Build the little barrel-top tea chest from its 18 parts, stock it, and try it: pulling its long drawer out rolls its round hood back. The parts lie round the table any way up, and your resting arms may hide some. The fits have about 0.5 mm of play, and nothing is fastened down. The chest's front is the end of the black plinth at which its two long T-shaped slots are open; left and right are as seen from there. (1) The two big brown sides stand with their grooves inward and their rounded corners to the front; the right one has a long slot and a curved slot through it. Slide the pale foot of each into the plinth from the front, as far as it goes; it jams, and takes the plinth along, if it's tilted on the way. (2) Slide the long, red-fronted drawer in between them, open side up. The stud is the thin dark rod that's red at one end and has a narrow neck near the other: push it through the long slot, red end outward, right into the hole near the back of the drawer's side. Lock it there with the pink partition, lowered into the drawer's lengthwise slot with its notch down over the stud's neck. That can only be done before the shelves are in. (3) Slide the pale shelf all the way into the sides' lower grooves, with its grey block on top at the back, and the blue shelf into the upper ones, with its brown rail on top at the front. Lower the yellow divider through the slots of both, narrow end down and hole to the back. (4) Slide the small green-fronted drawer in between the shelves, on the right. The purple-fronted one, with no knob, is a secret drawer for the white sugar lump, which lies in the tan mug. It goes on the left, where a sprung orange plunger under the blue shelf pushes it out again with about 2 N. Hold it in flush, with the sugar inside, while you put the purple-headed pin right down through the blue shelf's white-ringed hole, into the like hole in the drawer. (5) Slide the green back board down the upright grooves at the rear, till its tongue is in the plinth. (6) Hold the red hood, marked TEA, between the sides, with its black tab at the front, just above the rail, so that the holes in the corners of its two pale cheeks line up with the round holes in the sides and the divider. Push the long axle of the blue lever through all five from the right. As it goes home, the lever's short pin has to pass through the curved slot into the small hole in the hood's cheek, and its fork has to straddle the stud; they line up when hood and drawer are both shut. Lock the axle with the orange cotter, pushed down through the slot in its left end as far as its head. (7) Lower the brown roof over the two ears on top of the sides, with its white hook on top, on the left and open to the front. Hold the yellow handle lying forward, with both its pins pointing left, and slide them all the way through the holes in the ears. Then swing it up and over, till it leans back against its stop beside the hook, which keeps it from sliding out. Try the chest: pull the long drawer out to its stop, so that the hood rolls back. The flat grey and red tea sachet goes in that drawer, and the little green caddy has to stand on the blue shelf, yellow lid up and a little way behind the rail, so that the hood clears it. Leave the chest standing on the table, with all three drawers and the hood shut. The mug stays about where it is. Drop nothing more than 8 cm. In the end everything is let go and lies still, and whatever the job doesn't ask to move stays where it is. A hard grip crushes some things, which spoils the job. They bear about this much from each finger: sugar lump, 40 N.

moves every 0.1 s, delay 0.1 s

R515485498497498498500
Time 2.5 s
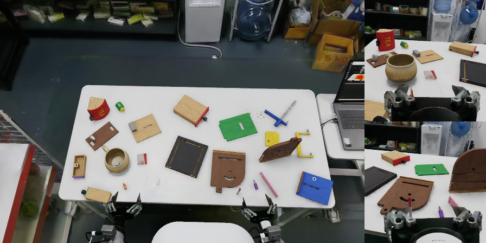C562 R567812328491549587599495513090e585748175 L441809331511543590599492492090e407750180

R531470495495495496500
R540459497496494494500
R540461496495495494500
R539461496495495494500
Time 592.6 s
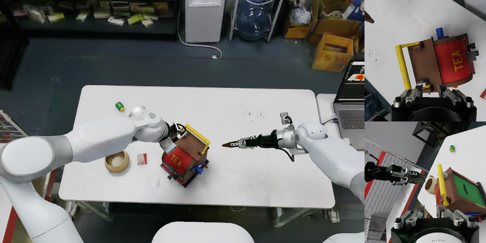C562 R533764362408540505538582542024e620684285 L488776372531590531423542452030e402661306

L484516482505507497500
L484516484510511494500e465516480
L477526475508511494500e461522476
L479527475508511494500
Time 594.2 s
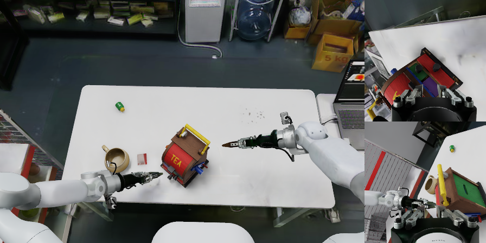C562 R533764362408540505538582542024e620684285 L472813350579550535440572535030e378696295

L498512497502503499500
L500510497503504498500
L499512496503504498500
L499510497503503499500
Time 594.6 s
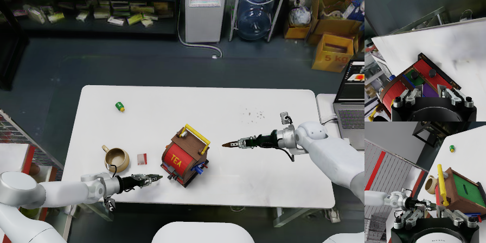C562 R533764362408540505538582542024e620684285 L471817348582546533444572541030e380700298

L500510497502503499500e509507509
L501509497502503499500e510506511
L499511496502503500500
L498510495502503499500
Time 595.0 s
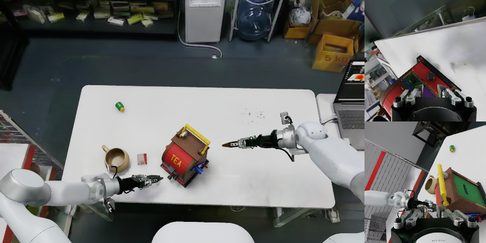C562 R533764362408540505538582542024e620684285 L472820348584543531447571546030e382703300

L498507497
L499504499
hold
hold
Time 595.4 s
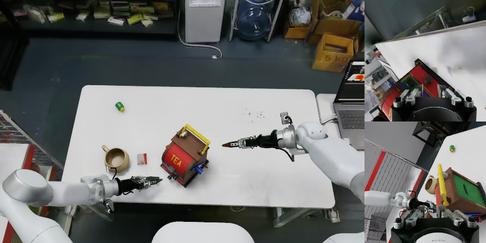C562 R533764362408540505538582542024e620684285 L471821347585543530448571547030e384706301

hold
L509504501
L516507504
L513505503
L510505503e512501511
L509507504e514501513
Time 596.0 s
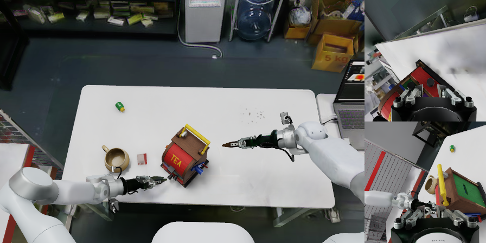C562 R533764362408540505538582542024e620684285 L476823349585542531448571547030e387707304

L511507501
L506505502
L504505501
L505503502
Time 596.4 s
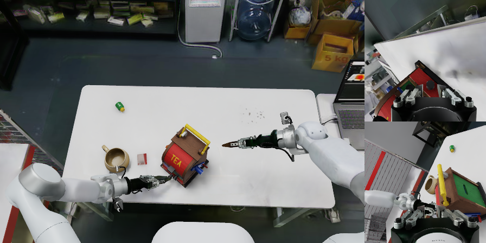C562 R533764362408540505538582542024e620684285 L480825349585542530448571547030e390708307

L505503502e509499508
L505503502e511499509
L505504500
L503503502
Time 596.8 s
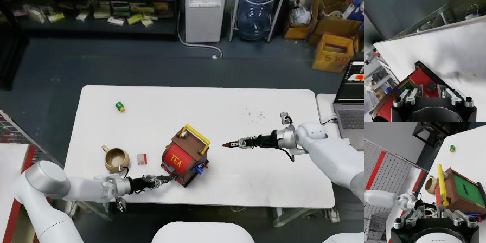C562 R533764362408540505538582542024e620684285 L483826350586542530448571547030e393709309

L501502501
hold
L499501500500500501471
L500501500500500501471
